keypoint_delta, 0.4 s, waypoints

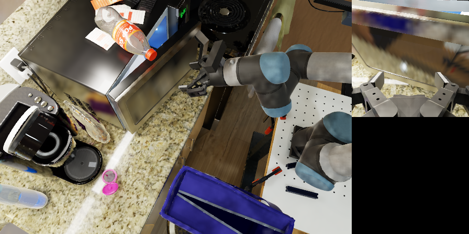R 35 654 430, -73 61 30, 38 0 92, 85. Camera 1310, 0 91 40, 100 0 0

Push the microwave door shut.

R502505499501501499501501499
